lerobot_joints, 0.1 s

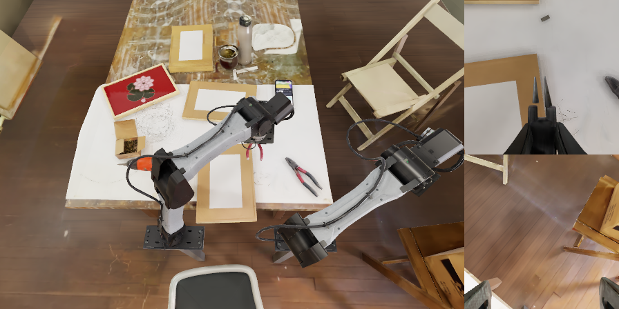R joints -58 60 80 -70 0 -10, 135 -445 304, 33 -54 -77, -76 -64 12, 76. L joints -51 106 109 -76 -18 -45, 291 -52 225, 41 -2 -91, -6 -100 0, 18. Camera -148 2 933, 46 3 -89, 2 -100 -2
{"right_j1.pos": -57.8, "right_j2.pos": 60.1, "right_j3.pos": 79.6, "right_j4.pos": -70.0, "right_j5.pos": 0.2, "right_j6.pos": -10.2, "right_grip.pos": 77, "left_j1.pos": -51.2, "left_j2.pos": 106.1, "left_j3.pos": 108.7, "left_j4.pos": -75.9, "left_j5.pos": -17.9, "left_j6.pos": -45.2, "left_grip.pos": 18}

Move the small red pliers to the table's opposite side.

{"right_j1.pos": -57.8, "right_j2.pos": 60.1, "right_j3.pos": 79.6, "right_j4.pos": -70.0, "right_j5.pos": 0.2, "right_j6.pos": -10.2, "right_grip.pos": 76, "left_j1.pos": -37.9, "left_j2.pos": 98.4, "left_j3.pos": 106.9, "left_j4.pos": -77.4, "left_j5.pos": -12.2, "left_j6.pos": -27.9, "left_grip.pos": 0}
